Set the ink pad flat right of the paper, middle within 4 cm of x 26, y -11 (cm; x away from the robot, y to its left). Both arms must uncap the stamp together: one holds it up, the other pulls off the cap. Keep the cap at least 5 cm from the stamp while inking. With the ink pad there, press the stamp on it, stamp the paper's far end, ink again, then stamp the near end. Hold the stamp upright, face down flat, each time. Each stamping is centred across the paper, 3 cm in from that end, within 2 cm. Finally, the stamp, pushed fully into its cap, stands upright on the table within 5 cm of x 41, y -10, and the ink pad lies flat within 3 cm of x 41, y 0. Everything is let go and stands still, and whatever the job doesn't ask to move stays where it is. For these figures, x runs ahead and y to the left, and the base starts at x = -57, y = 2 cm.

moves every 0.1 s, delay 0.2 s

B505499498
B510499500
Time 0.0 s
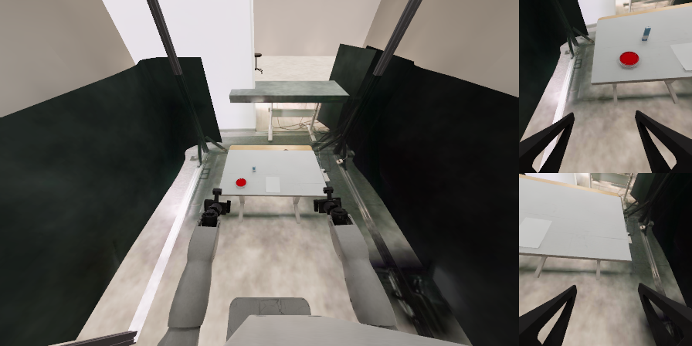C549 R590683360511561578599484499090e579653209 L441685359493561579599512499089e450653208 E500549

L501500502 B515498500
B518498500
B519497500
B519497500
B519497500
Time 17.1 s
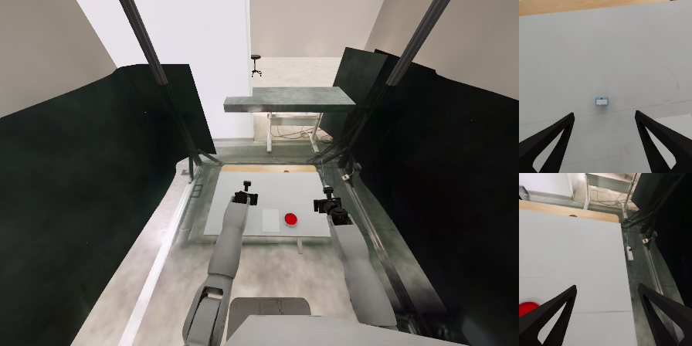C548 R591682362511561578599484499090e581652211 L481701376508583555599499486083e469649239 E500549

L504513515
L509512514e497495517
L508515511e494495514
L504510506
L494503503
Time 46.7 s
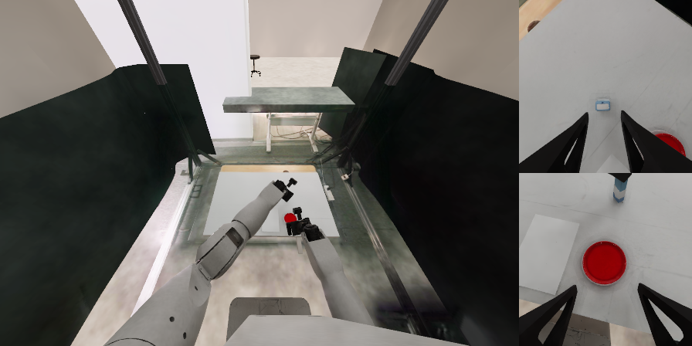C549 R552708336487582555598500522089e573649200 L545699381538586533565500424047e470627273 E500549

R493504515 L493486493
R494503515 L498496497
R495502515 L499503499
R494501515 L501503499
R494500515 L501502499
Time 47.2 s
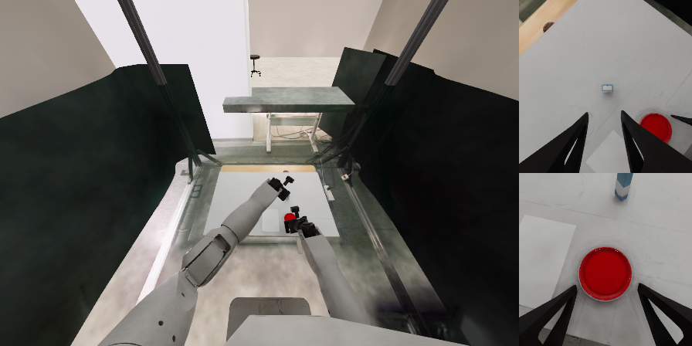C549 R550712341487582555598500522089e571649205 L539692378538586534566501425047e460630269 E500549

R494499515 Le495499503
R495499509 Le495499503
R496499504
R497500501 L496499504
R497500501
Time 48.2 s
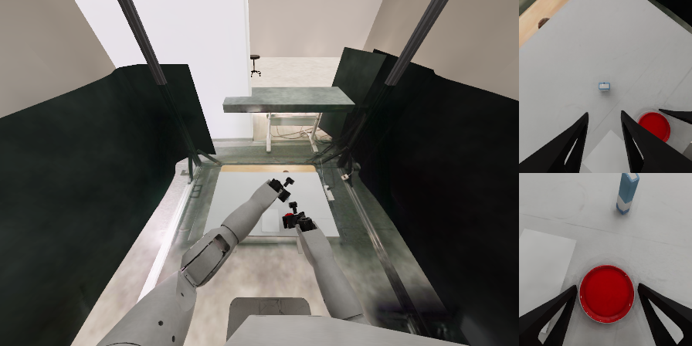C549 R548711348487582556598500522089e570649211 L540693376538587532566499425047e459630269 E500549

R499501500500500500484 L485498497501498499500
R500501500500500500484 L470494493502496498500
R500501500500500500492 L450491490503493497500
R500501500500500500492 L436497483502491497500
R500501500500500500492 L432499478502491497500
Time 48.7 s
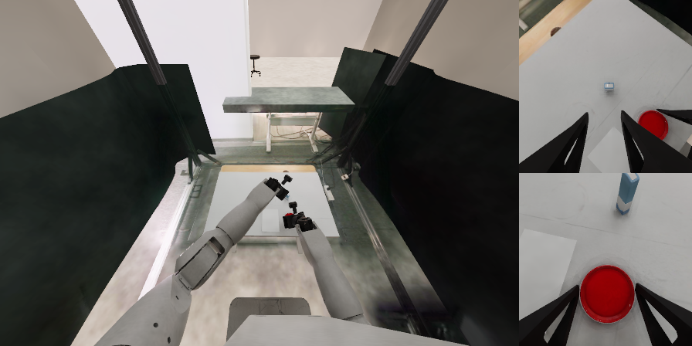C549 R548711348487582556598500522081e570649211 L537688377540584536567500426047e455631268 E500549

L434497478503491497500
R500489500 L437494479503492497500
R500477500 L439492480504492497500e456503461
R487473509 L439493481504492498500e458500462
R475477519 L439493482504492498500
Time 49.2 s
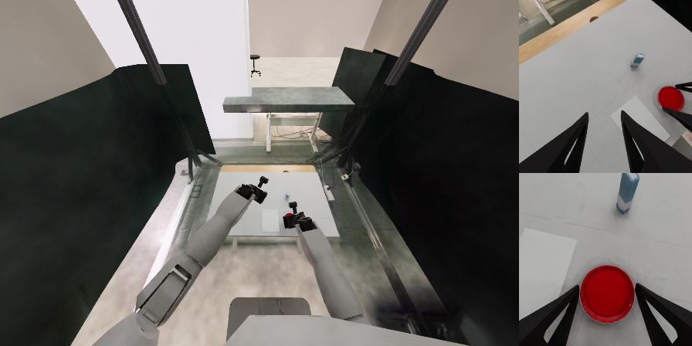C549 R548710347487583555598501522081e569649212 L502682370538579548579499439047e433637248 E500549

R459485529e479499530 L450495485503493498500
R448489536e474496538 L465498485502495498500
R452494544 L484502489
R460496548 L498503494e489496498
R469496555 L503504496e490495503
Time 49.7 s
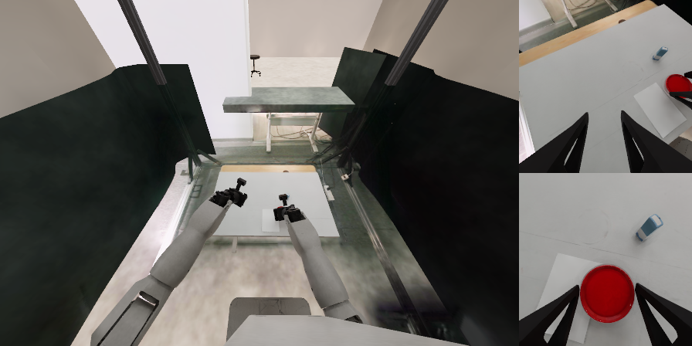C549 R532703357487583555597500523081e562648221 L476677365533574558586501449047e417636234 E500549

R474495559
R481503555e494481559 L493497505
R485510549e498479556 L497498504
R494516531 L502501500e493496505
R503520514 L503503498e491495505
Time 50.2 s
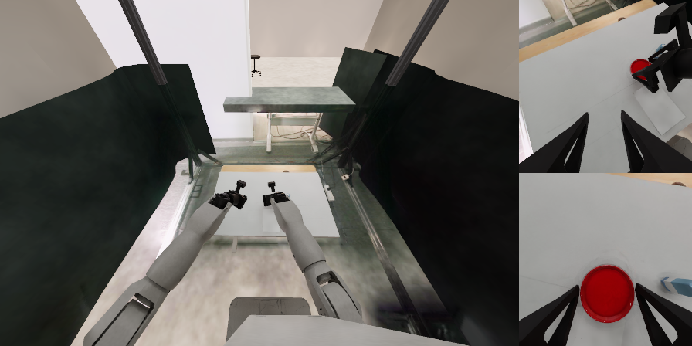C549 R518704380486582555597501522081e552641245 L477678364534574558586500450047e415635233 E500549

R504516503 L498502499
R502514497e509501504 L495499503
R502509500e511501505
R504508501 L502502499e491494505
R507505502 L502502498e491495505
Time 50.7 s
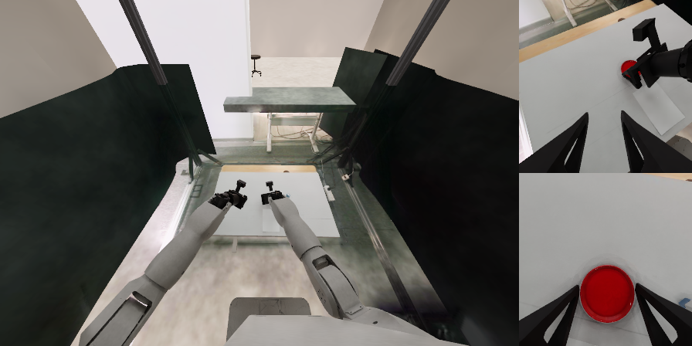C549 R516711385487582556597500522081e552637254 L477678364534574558586500449047e413634234 E500549

R506505500
R503503500 L497499502
R503503500 L502502499
R503503500 L503504498
R503503499 L502502499
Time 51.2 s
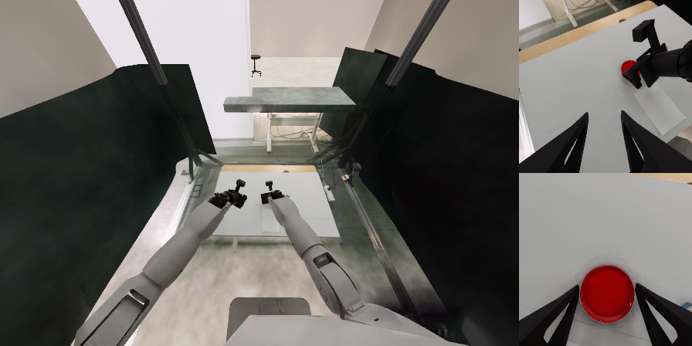C549 R516711386487582556597500523081e554637255 L477677364534574558586500449047e411633235 E500549

R503503499
R503503500
R502502500
R502502499
R502502499
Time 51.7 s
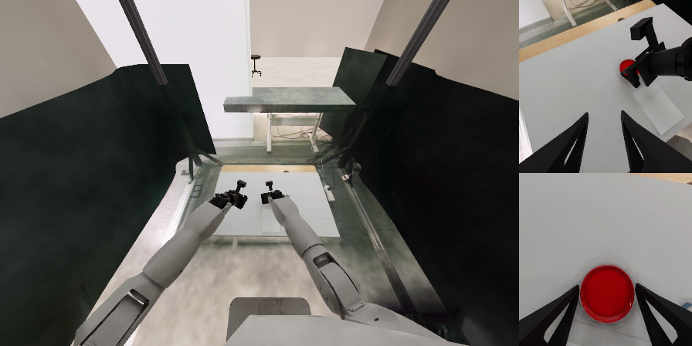C549 R517711386487582556597500523081e554637256 L477678363534574557586500449047e411632235 E500549

R501502500
R500502499
R500502499
R500502499
R500502499
R500502499
R500502499
R500502499
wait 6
R500502500500499500514
R500501500500500500509
R501501500500500499507
R497498502
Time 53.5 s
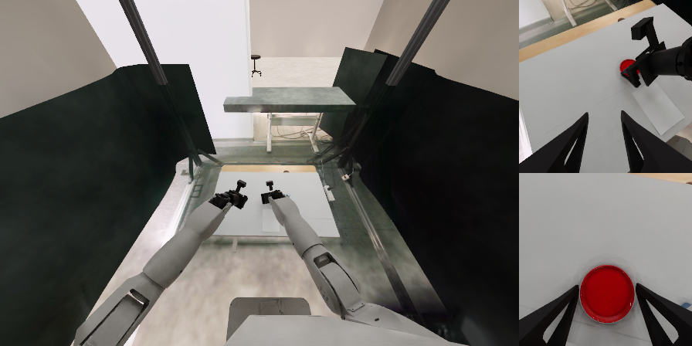C549 R517712386487582556597500522085e554637255 L478678363534574557586500449047e411632235 E500549

R497496504
R497497503
R499489498
R501480493
R502472489
R505475484
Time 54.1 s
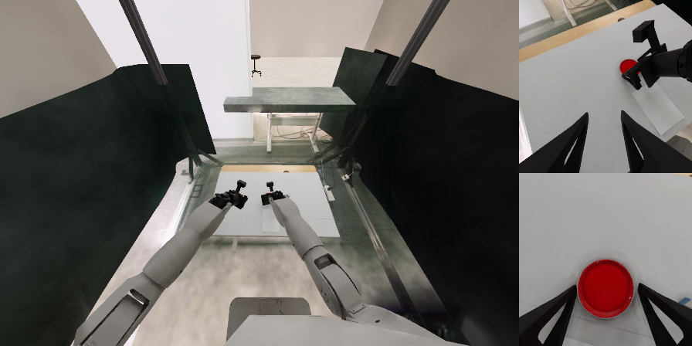C549 R518710384487582555597500523089e555638254 L478678363534574557586500449047e411632235 E500549

R507475482e519512480
R506472484e520510483
R508473488
R508477492
R502488495
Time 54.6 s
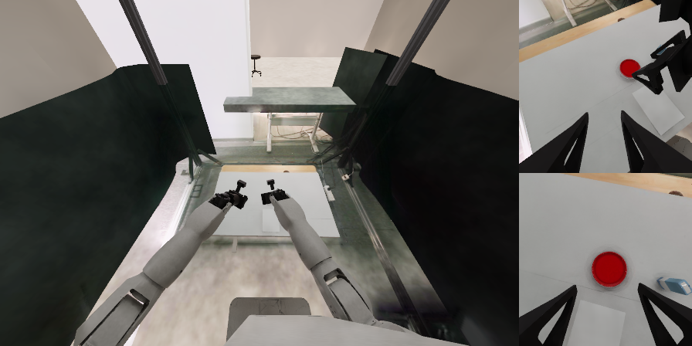C549 R518696377487583555597500523089e560642245 L478678363534574557586500449047e411632235 E500549

R500497498
R500503498
R501504498
R501503499
hold
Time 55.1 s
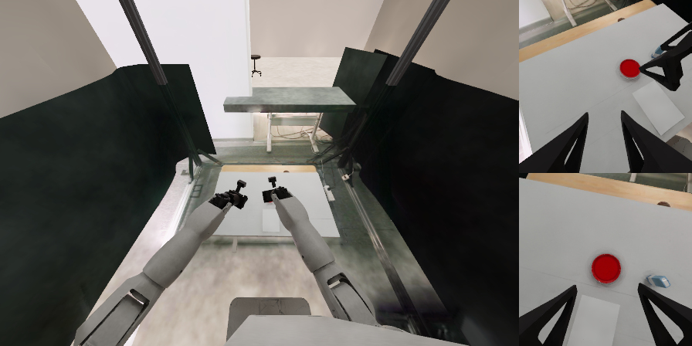C549 R519690376487582556597500523089e561643243 L478678363534574557586500449047e411632235 E500549

hold
hold
hold
hold
hold
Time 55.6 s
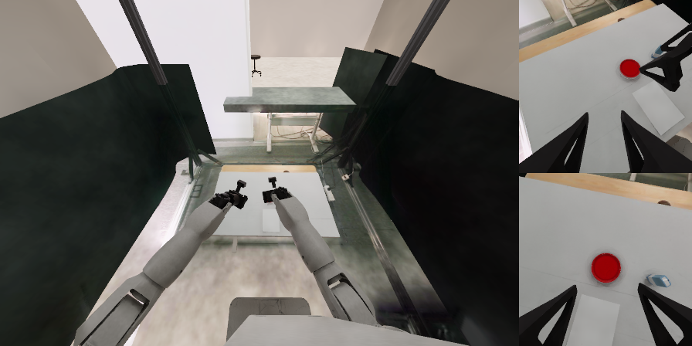C549 R520690376487582556597500523089e562643243 L478678363534574557586500449047e411632235 E500549

hold
hold
hold
hold
hold
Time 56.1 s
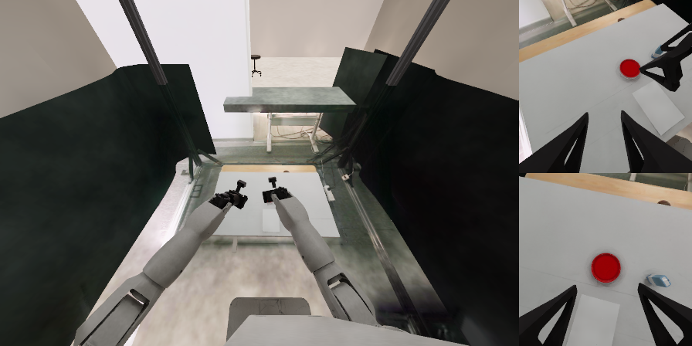C549 R520690376487582556597500523089e562643243 L478678363534574557586500449047e411632235 E500549

hold
hold
hold
hold
hold
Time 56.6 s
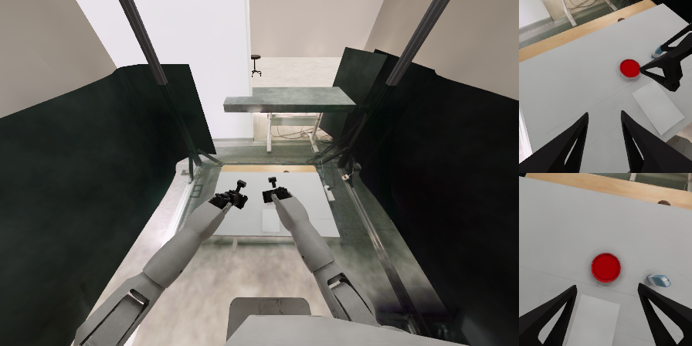C549 R520690376487582556597500523089e562643243 L478678363534574557586500449047e411632235 E500549

done
